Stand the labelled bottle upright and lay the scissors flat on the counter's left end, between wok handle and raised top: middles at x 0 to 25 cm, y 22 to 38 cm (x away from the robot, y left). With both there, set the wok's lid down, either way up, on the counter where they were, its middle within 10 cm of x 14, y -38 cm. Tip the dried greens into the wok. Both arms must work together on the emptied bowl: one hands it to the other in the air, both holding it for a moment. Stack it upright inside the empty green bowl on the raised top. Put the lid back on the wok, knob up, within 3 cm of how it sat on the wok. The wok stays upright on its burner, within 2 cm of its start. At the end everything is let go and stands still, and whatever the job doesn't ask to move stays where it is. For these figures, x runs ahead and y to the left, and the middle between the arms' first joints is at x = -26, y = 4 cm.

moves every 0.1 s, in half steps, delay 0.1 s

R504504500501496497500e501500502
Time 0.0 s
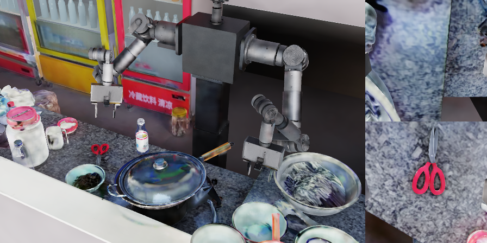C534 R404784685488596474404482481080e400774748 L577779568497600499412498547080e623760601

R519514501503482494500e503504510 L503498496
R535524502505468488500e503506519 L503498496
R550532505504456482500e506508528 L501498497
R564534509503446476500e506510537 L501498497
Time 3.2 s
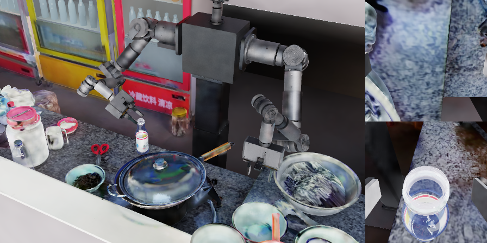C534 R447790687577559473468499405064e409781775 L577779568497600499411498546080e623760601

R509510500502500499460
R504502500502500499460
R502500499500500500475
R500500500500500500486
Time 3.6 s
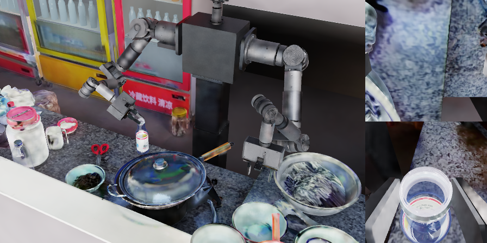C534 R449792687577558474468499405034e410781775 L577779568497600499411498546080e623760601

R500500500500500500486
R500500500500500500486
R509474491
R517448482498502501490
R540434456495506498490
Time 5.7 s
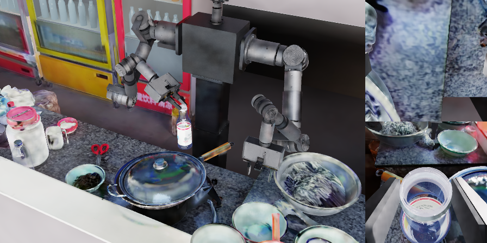C534 R503734630570548446443492418034e435768704 L577779568497600499411498546080e623760601

R573430434495506498490
R569434438495506498490
R565440443495506498490
R539464470
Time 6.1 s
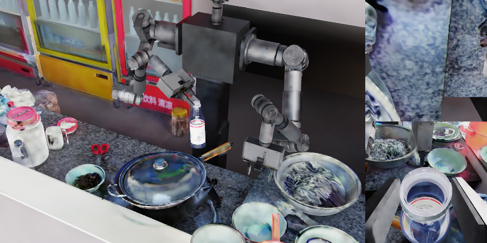C534 R518720614566544440437490423034e445758691 L577779568497600499411498546080e623760601

R513486495
R500498500
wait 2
R512508496e503502501
R537528485505498497490e508504502
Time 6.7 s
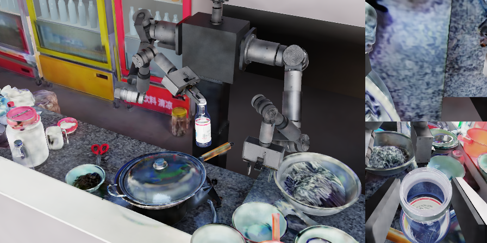C534 R521718613567544440437489423034e448755689 L577779568497600499411498546080e623760601

R570558469512498496490e516504500
R596590460515498499490e522506502
R611622457516500500490e526506502
R612646454517502502490e528506501
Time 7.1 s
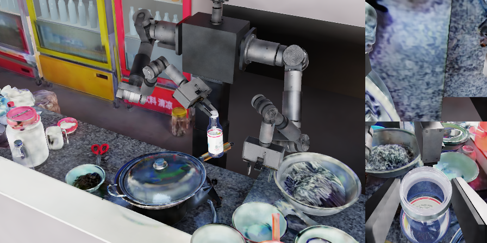C534 R536731606568547443437496422034e450756689 L577779568497600499411498546080e623760601

R602666457517504507490e528506501
R581672461514508509490e528504501
R560664468507508510490e522506504
R538644473506508511490e519504501
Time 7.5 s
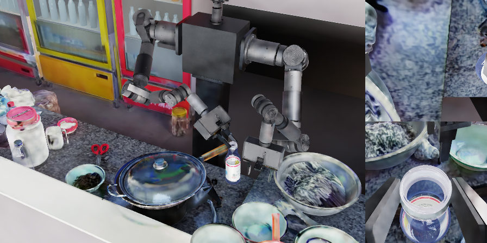C534 R554764596563554445433502425034e455757689 L577779568497600499411498546080e623760601

R519612481503506510490e514502501
R508566489501504506490e509502500
R503526496e503500501
R502506499
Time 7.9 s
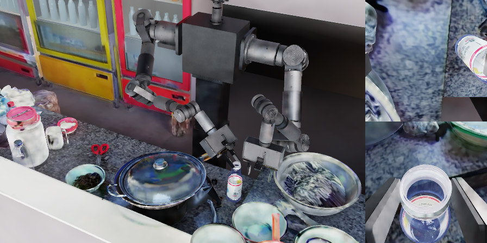C534 R558784592558559443430500429034e458758690 L577779568497600499411498546080e623760601

hold
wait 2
R501510502
R500520500
R500526500e521524523
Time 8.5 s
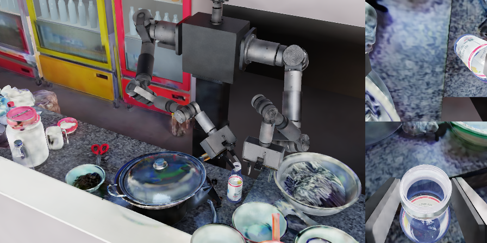C534 R558785592558558443430500429034e459758690 L577779568497600499411498546080e623760601

R498528501e526528527
R503526505
R501522502
R501512502500500500530
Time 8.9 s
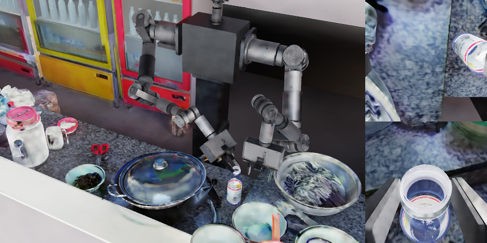C534 R558790592558559443430500429034e461762694 L577779568497600499411498546080e623760601

R500504500500500500530
R500502500500500500516
hold
hold
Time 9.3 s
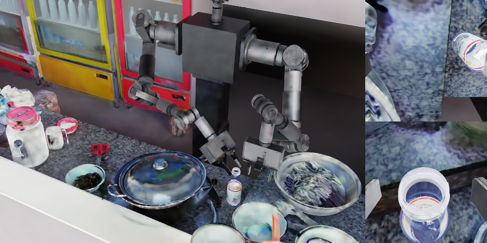C534 R558791592558558443430500429063e460762694 L577779568497600499411498546080e623760601

hold
R490476510
R481450519
R460434535498498496490
R440434548498498496490e441524520
R427438555498500496500e434526526
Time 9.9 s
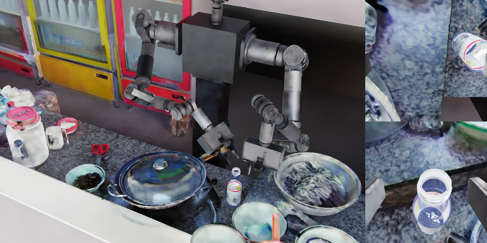C534 R552779600560557444431500427055e454764696 L577779568497600499411498546080e623760601

R429440558497500495500
R426442557497500495500
R426442557
R426442557496500497500
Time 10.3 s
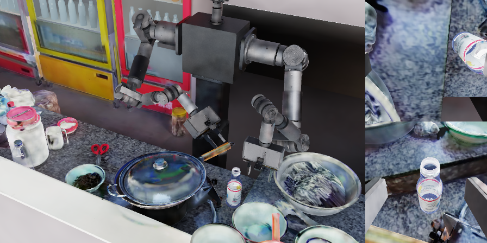C534 R538767613562555444432502427054e440767700 L577779568497600499411498546080e623760601

R426440557495500496500
R426442557497500495500
R426442557497500495500
R432446555
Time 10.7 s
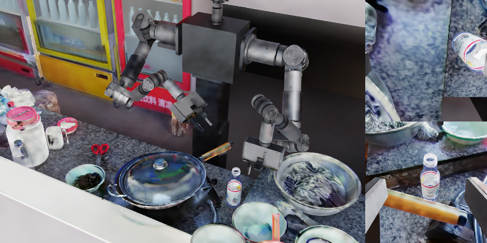C534 R524754626565551443433503426054e429768705 L577779568497600499411498546080e623760601

R438450549498500496500
R464470526e485504515
R484492504e504506507
hold
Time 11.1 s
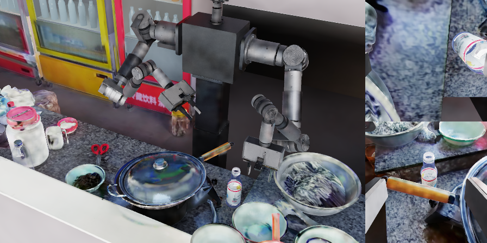C534 R515747632565550443432503426054e423768708 L577779568497600499411498546080e623760601

hold
hold
R489508497502502499500e496506509
R460530489504508495500e483520536
R419560484510516493500e469538573
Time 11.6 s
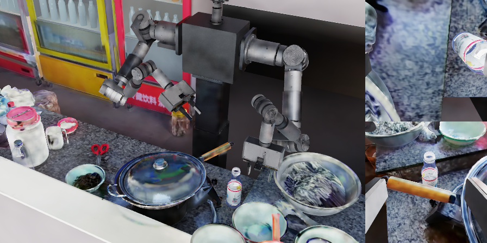C534 R513749631565549442432505427054e421771713 L577779568497600499411498546080e623760601

R374598488515526490500e455550615
R335630502519534490500e444552655
R301662527523538492500e441544686
R277682558525542496500e443526712
